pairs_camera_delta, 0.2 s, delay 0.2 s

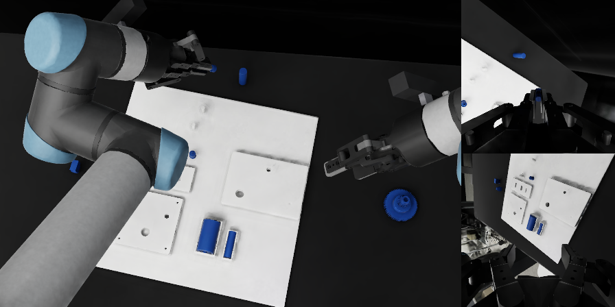R 176 24 850, -62 36 69, 76 9 64, 60. L -52 -145 936, 61 -2 80, 68 -50 -53, 7. Camera 1069, 0 -32 -95

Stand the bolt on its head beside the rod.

R: position x=+128 y=+81 z=-10 rotation rx=+2.4 ry=+38.9 rz=-0.1 grip=+1 | L: position x=+16 y=-29 z=+183 rotation rx=-13.9 ry=-32.8 rz=+19.3 grip=-7
